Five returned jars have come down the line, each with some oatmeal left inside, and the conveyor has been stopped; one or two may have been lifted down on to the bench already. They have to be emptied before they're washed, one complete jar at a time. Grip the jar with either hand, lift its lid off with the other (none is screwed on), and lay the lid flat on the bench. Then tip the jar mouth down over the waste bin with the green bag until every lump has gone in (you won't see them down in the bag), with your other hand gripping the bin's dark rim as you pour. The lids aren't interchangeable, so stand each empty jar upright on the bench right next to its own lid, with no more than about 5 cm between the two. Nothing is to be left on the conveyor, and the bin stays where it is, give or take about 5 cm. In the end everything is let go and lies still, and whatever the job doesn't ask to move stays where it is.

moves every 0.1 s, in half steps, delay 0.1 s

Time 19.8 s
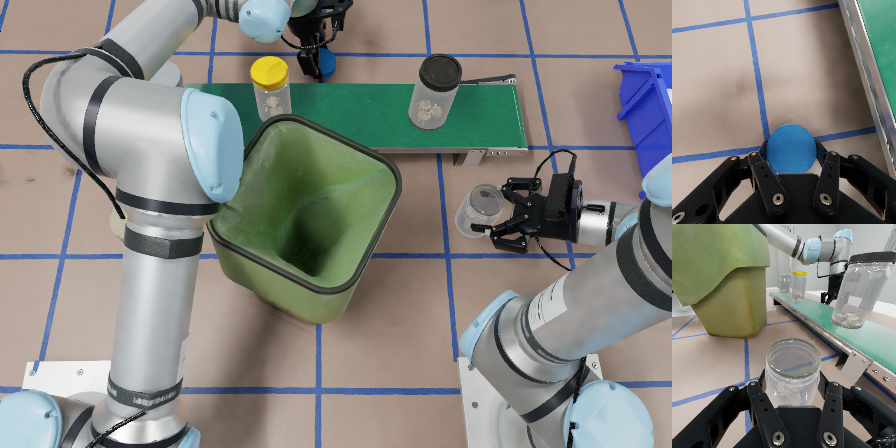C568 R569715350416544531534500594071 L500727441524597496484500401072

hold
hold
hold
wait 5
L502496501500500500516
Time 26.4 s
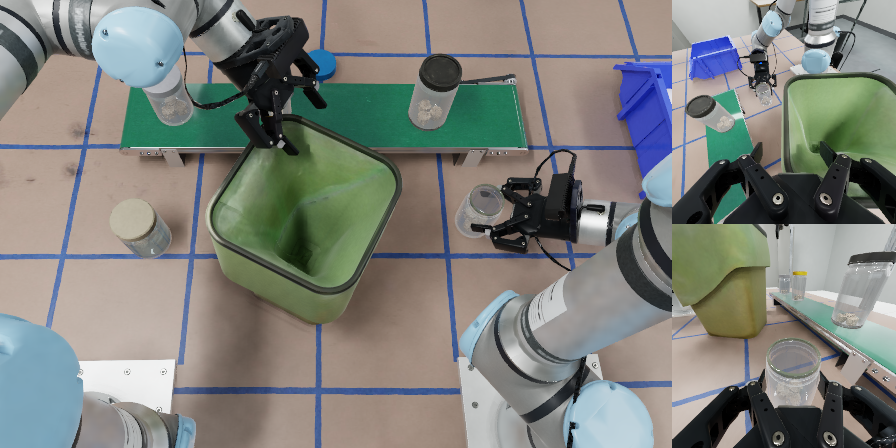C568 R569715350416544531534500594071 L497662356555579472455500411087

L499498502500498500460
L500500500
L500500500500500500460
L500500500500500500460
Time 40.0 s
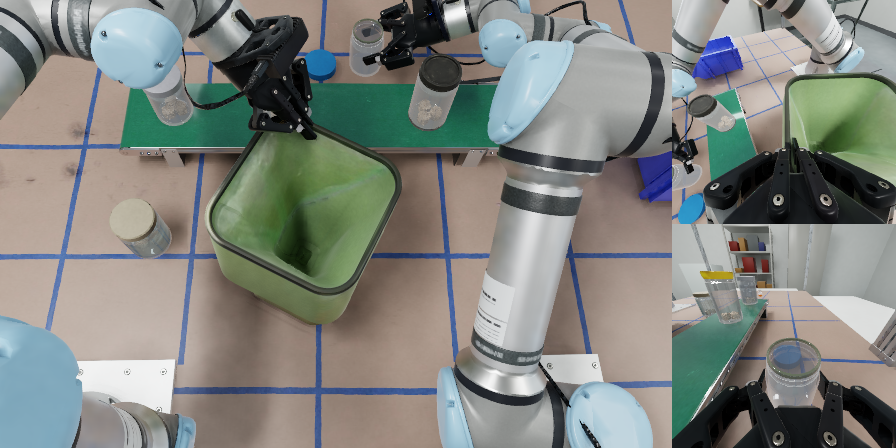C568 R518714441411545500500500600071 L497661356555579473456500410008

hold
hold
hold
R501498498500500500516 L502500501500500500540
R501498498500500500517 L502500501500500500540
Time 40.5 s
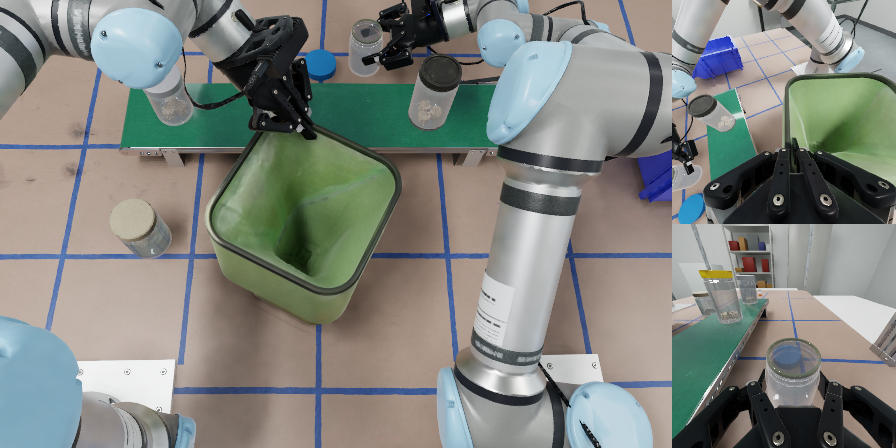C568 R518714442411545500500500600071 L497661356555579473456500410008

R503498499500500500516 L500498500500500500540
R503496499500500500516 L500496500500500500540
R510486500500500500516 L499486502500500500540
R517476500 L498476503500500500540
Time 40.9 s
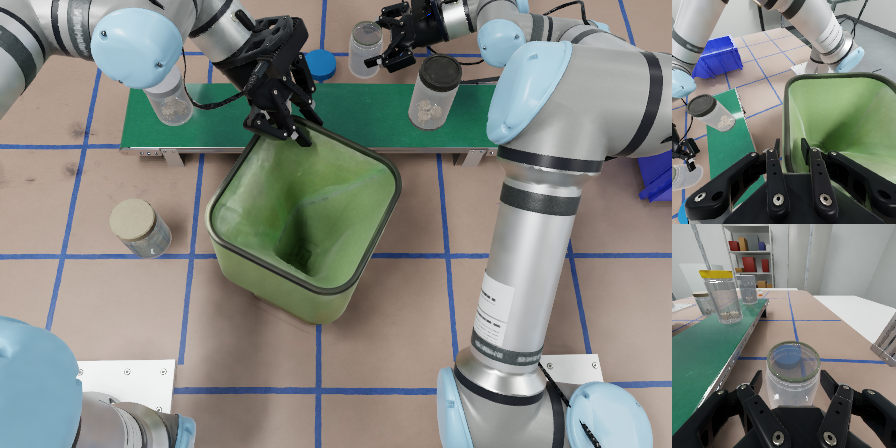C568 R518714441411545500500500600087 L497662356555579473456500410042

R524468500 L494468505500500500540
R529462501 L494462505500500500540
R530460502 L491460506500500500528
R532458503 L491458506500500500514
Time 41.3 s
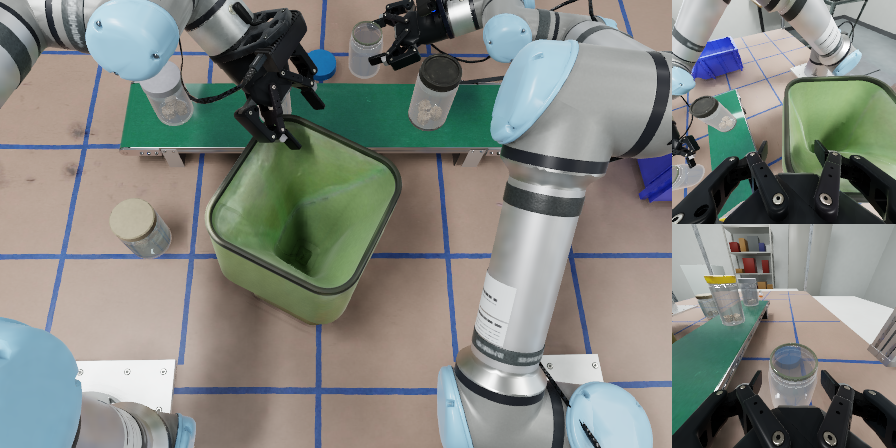C568 R520711441411545499500501600087 L496659356555579473456500410080

R532456503 L491458506
R525466503 L494466505
R525466503 L494466505
R525464503 L494464505
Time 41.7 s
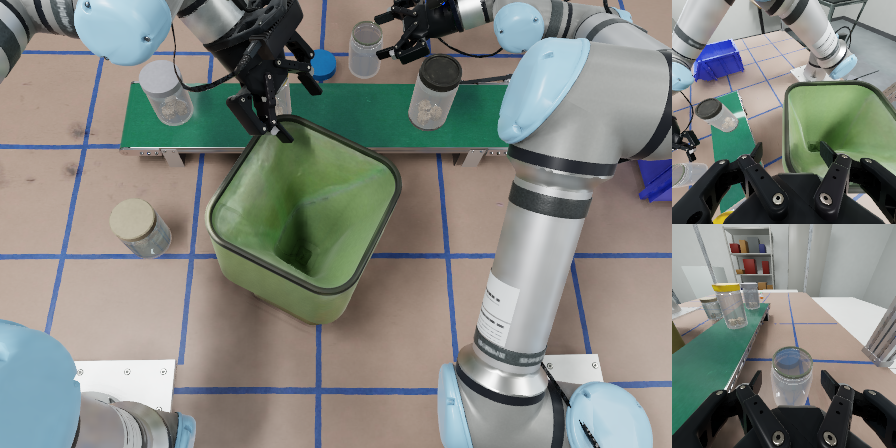C568 R524707441411545499500501600087 L495654357555579472456499410088

R528462502 L494462505
R529460503 L492460504
R532458503 L492458504
R532458503 L491458506
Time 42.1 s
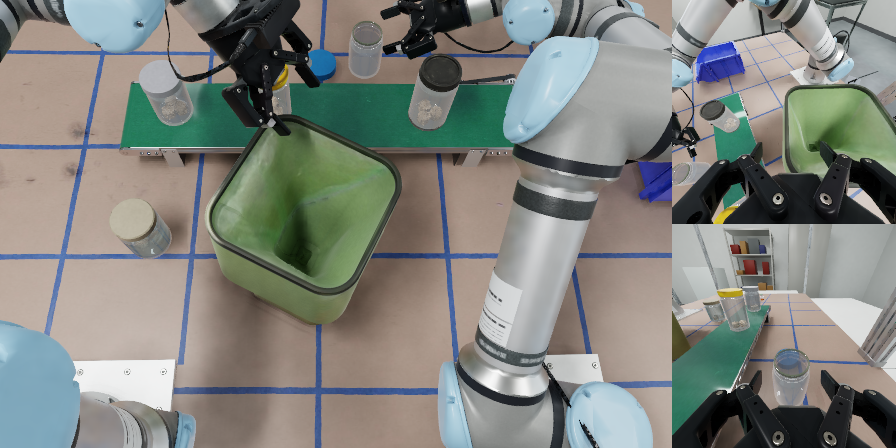C568 R527703441411545499500501600087 L495650357555579472456499410088

R532456503 L491456506
R525466503 L494466505
R518474503 L495474504
R510484502 L498484503
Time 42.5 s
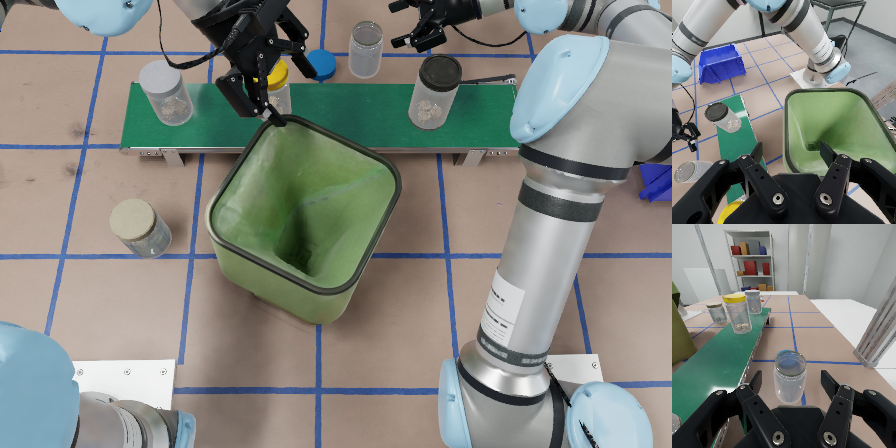C568 R530698441411545499500501600087 L494646358555579472456499410088

R506490502 L499490502
R503494502 L499494502
R503496502 L500496500
R503496502
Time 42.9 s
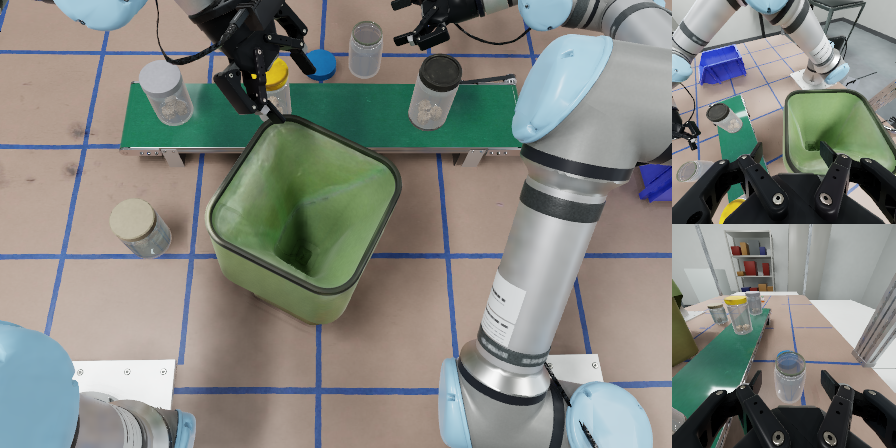C568 R531697441411545499500501600087 L493644358555579472456500410088

hold
hold
hold
hold
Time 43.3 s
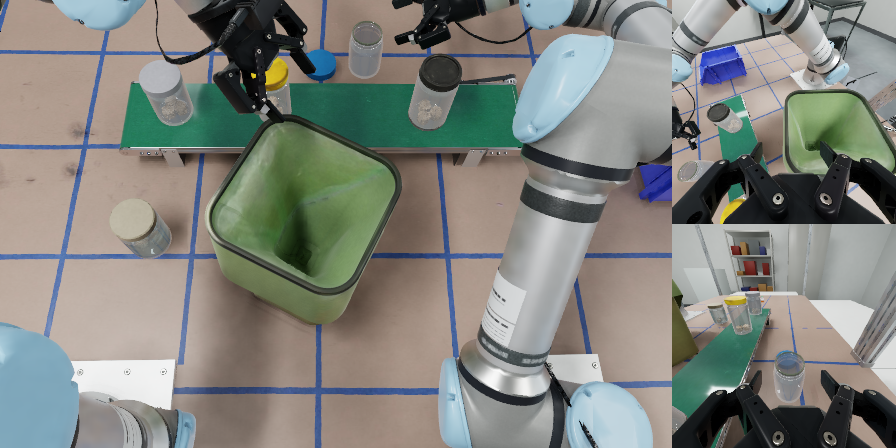C568 R531697441411545500500500600087 L493644358555579473456500410088

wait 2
R435488460500488500500
R305460360500460500500
R307462361500460500500
R333470377499466502500
R278454304499450502500
R328464341499460502500
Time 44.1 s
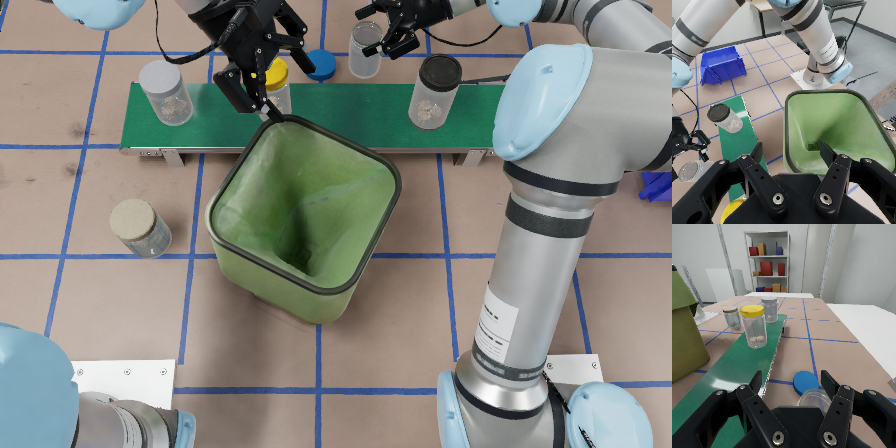C568 R512692428412545487486500599087 L493644358555579473456500410088

R315460314499456502500
R368470360500468500500
R412480402500478500500
R451490441498486499500
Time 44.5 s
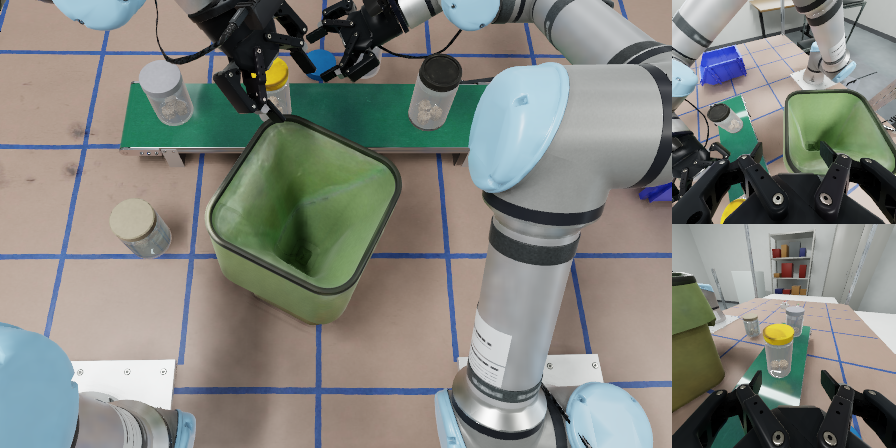C568 R491688409415545473470500595087 L493644358555579473456500410088

R474496467498492499500
R487500484
R492500490
R496500495
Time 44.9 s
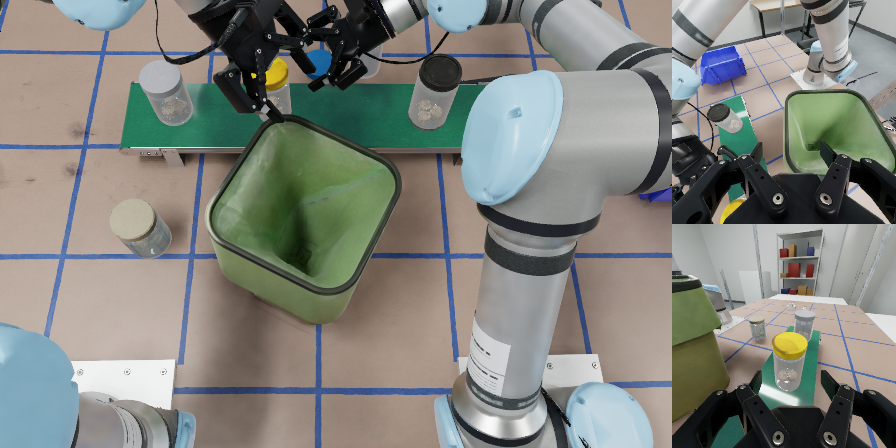C568 R487687403416545469465500594087 L493644358555579473456500410088

hold
hold
hold
R502500504
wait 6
R482512495
R439536482
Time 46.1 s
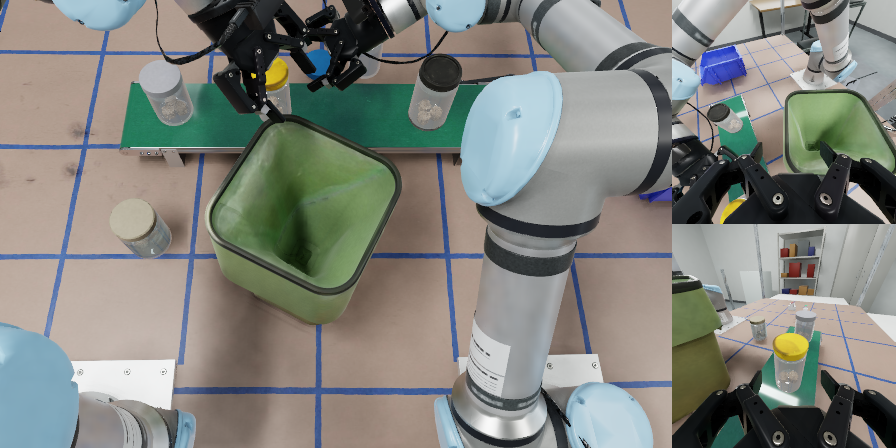C568 R486686403416545469465500594087 L493644358555579473456500410088

R397556465
R385562455
R407550462
R437534471
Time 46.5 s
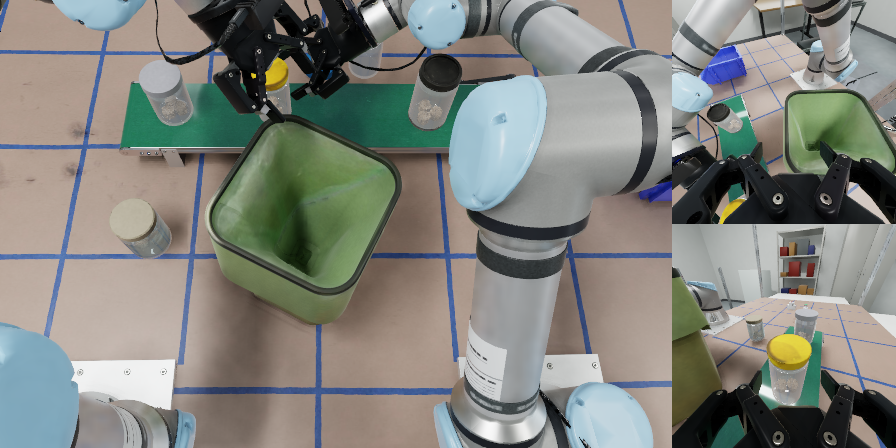C568 R477691401416545469465500594087 L493644358555579473456500410088

R465520480
R482512487
R491508492
R495504494
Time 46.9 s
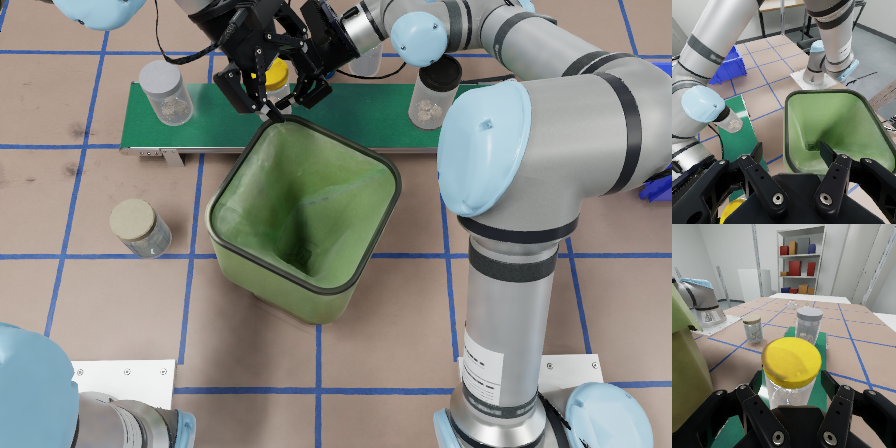C568 R472694398416545469465500594087 L493644358555579473456500410088

R498502496
hold
hold
hold
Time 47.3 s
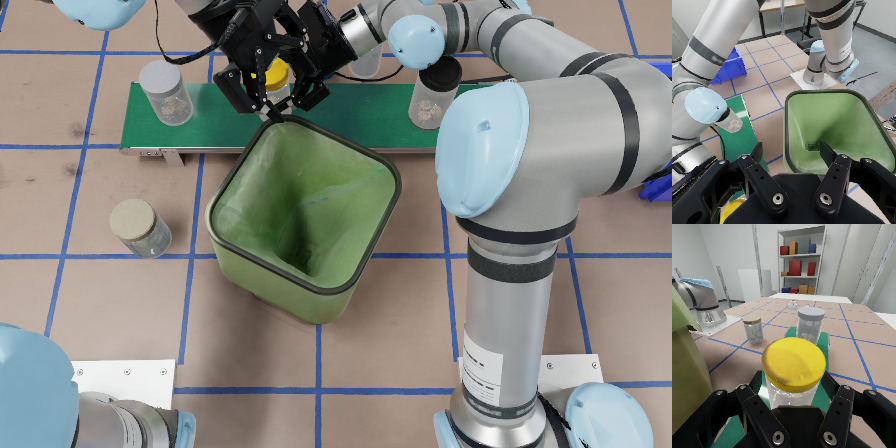C568 R471695397416545468465501594087 L493644358555579473456500410088

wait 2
R503498502
R502498504
R502498504
hold
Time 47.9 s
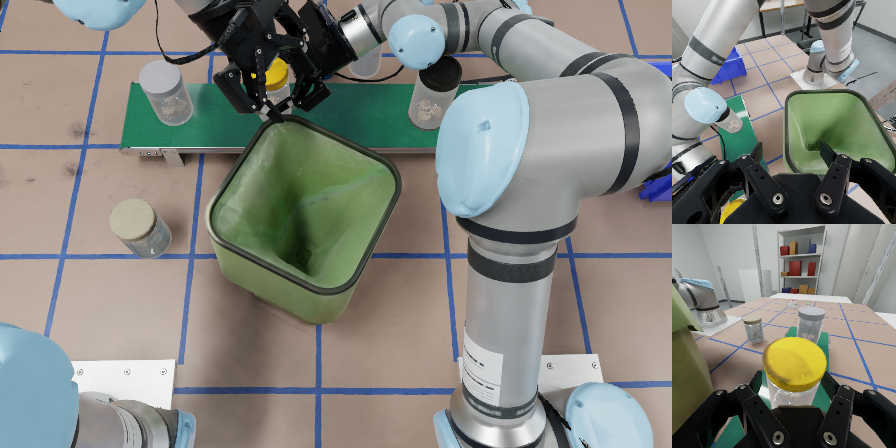C568 R471695397416545468465501594087 L493644358555579473456500410088

hold
L495506514500494500500
L477524547501480498500
L452548593499460497500
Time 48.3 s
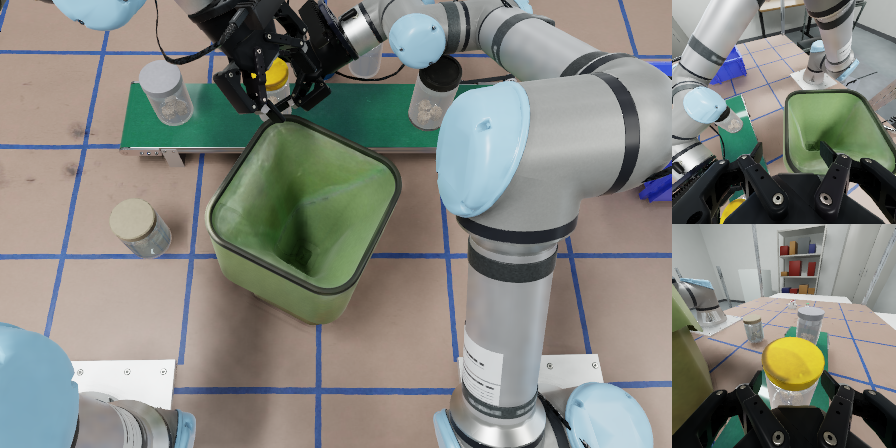C568 R471695398416545469465500594087 L493644358555579473456500410088

L420574637499440494500
L387592670498422492500
L362602682500412490500
L350600674498412489500
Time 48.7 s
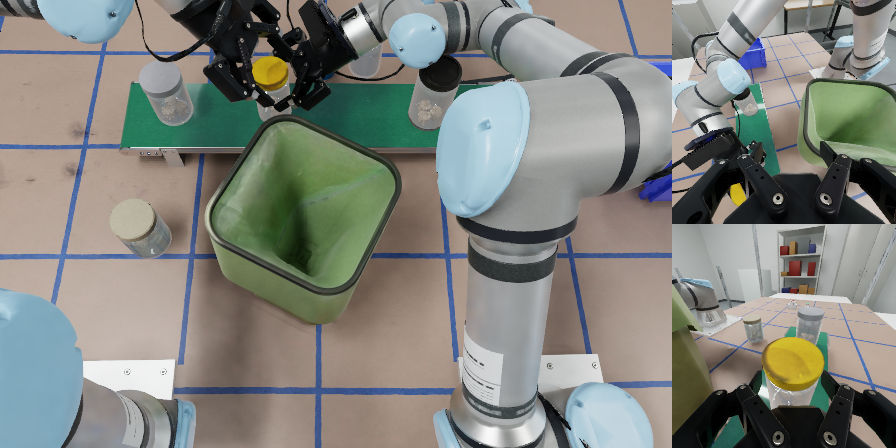C568 R471694398416545469465500594087 L485652373561578486477501403088

L353588649498420489500
L379568611498436489500
L417544571498456492500
L450526541499474494500
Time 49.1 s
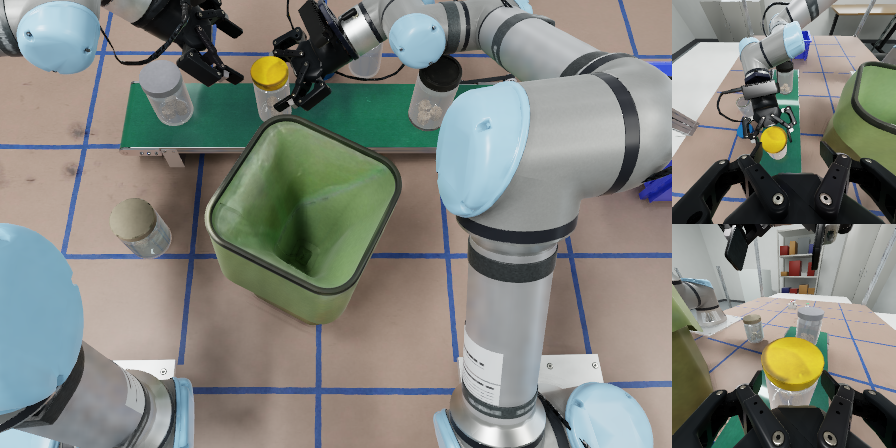C568 R471694398416545469465500594087 L469662391566575507510500400088

L474514521499486497500
L487506508501494498500
L495504504
hold
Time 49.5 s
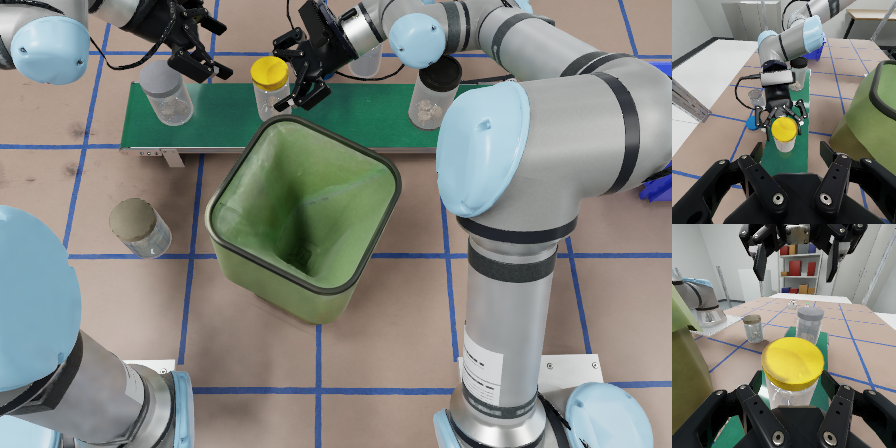C568 R471694398416545469465500594087 L464665395566574512518500402088

hold
hold
hold
hold
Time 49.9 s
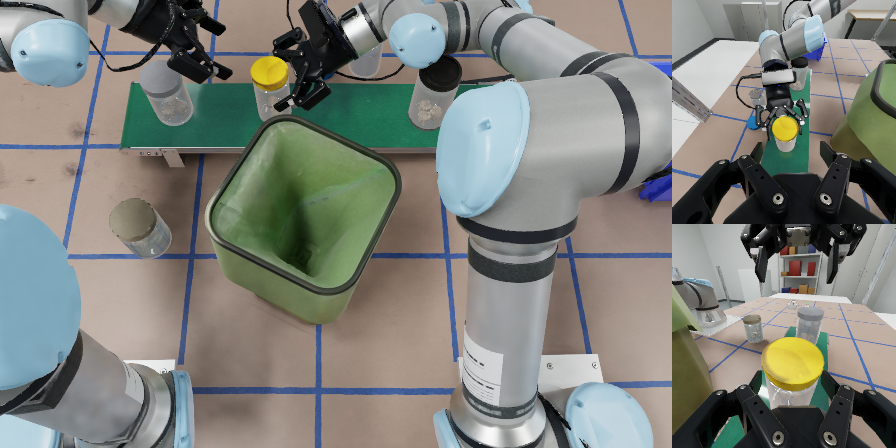C568 R471694398416545469465500594087 L464665395566574513518500402088

hold
L519520508
L561568528
L608616541
L621628540
L600606528
L569572516
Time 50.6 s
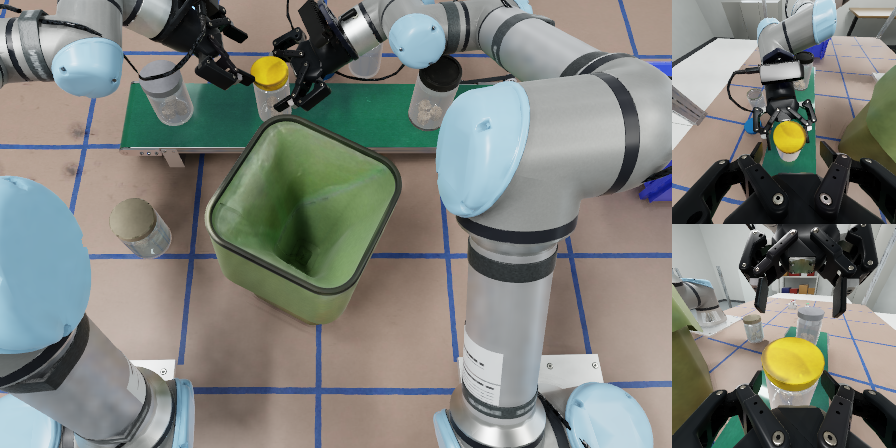C568 R471695398416545469465500594087 L473675399566574513518501402088

L539542507
L519522504
L509510501
L504506501
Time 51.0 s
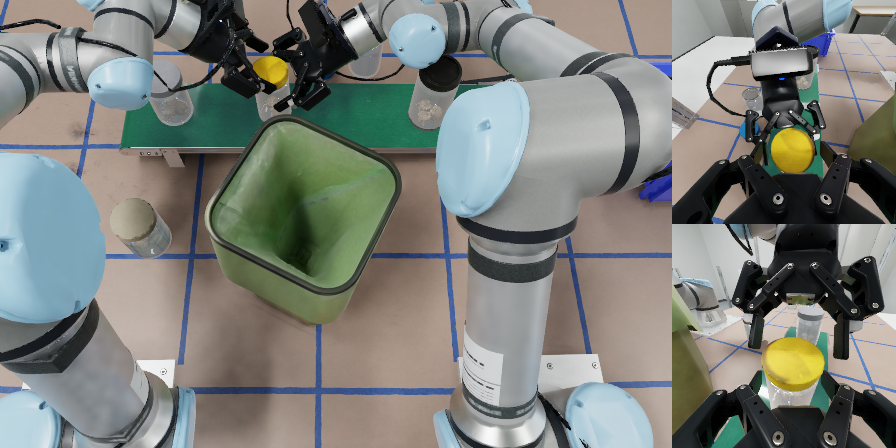C568 R471695398416545469465500594087 L479682401566574513518501402088

hold
hold
hold
hold
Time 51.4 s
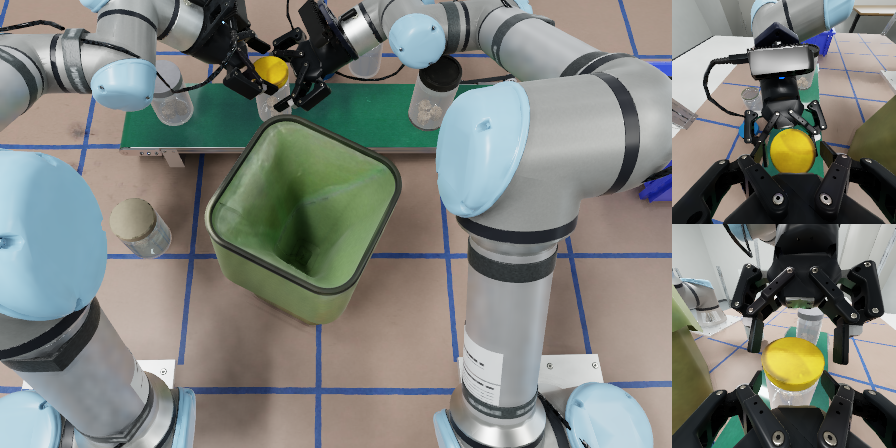C568 R471695398416545469465500594087 L480682401566574513518500402088

R500500500500502500460 L498498499499500502460
R500500500500502500460 L498498499499500502460
R500500500500502500460 L500498500499500502460
L500496500
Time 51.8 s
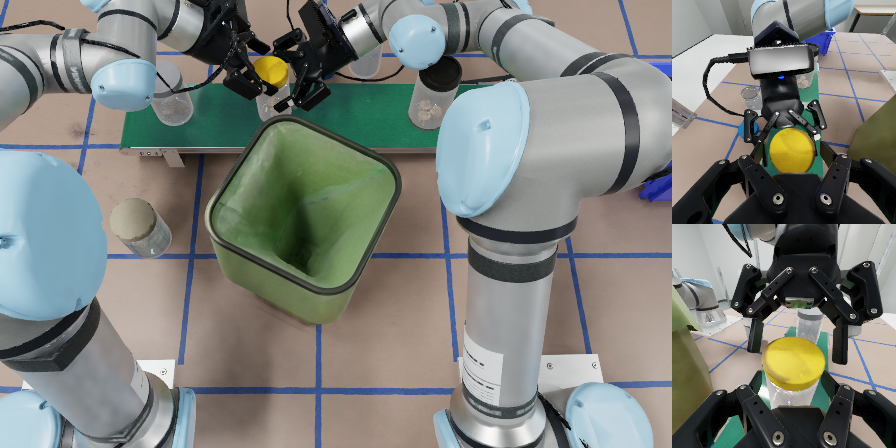C568 R471695398416545469465501594082 L480683400566574512518500402080

R500496500502500501460 L502496501500500500460
R500498500502500501460 L500496500500500500460
R500498500500500500460 L500496500500500500460
R500498500500500500460 L500498500500500500460
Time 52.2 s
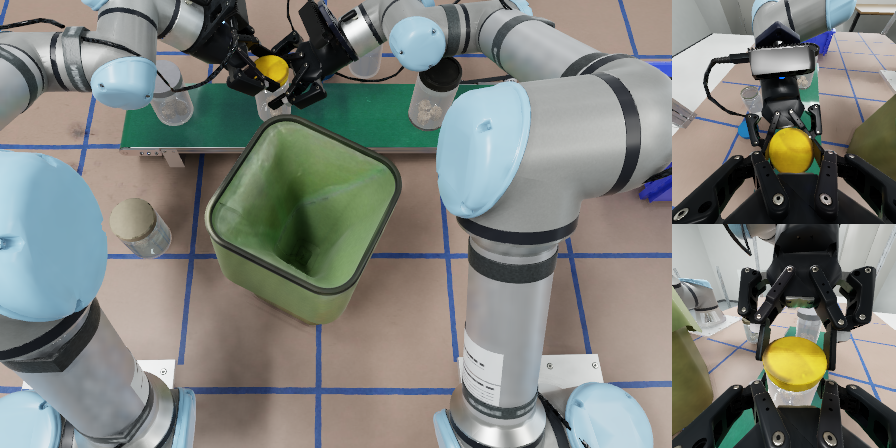C568 R471695398416545469466500594065 L480682400566575512518500402067

L499480502
L500446500
L500428500
L501436498
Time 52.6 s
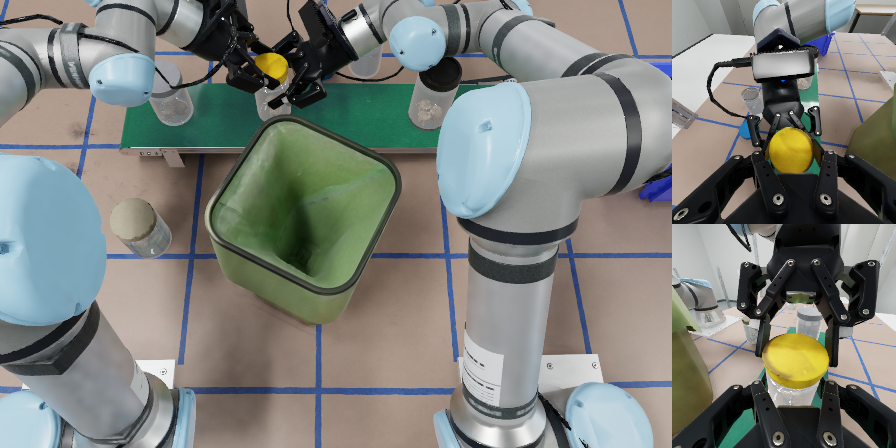C568 R471694398416545469466500594065 L480680401566575512518500402067

L501454498
L501474498
L501488498
L500496500
